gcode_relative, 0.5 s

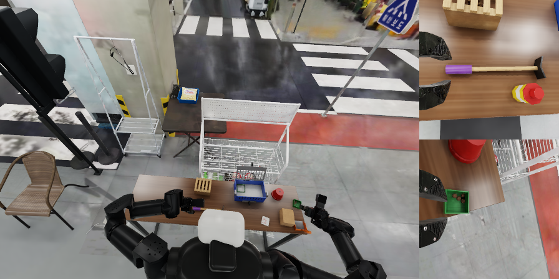R 383 -626 106, 54 -17 -82, -30 -96 0, 27. L 347 140 88, 19 -26 -95, -98 0 -20, 33. Camera -51 58 1303, 64 0 -77, 4 -100 3

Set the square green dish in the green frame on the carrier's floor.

T1 G91 G1 X3.8 Y-4.4 Z-17.7 A0.1 B0.5 C-0.4 S26.0
T2 G91 G1 X0.0 Y0.0 Z0.0 A0.0 B0.0 C0.0 S34.3
